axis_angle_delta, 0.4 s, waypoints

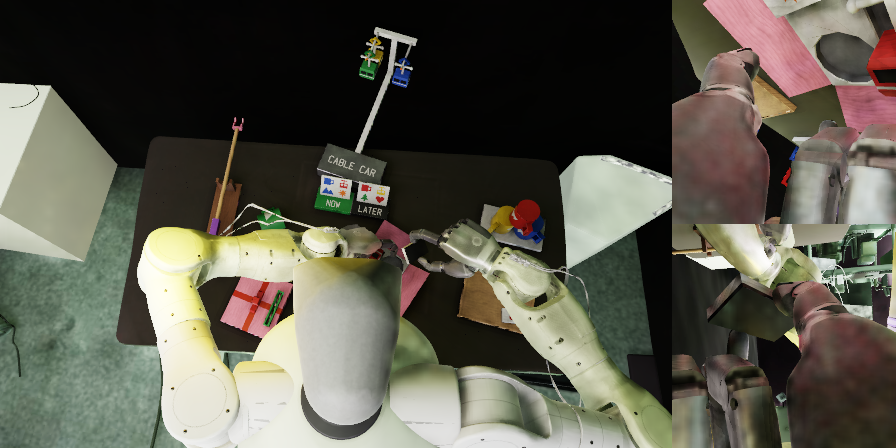R 329 -151 273, 11 74 -67, -79 -34 -51, 32, tips -33 -76 200, -30 -116 200, -15 -76 100, 4 -80 92, 22 -87 79. L 342 -82 83, -33 -42 -85, 87 -48 -10, 69, tips -44 67 199, -42 148 198, -12 79 98, 5 80 91, 25 86 80. Camera 5 4 1310, 34 2 -94, 4 -100 -1

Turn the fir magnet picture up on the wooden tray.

right position: 0.0 0.0 0.0; gripper: 0.0
left position: 6.0 -2.9 12.4; rotation: -0.41 0.91 -0.01 18.1; gripper: 7.2; thumb: 0.0 0.1 0.0; index: 0.0 -0.1 0.0
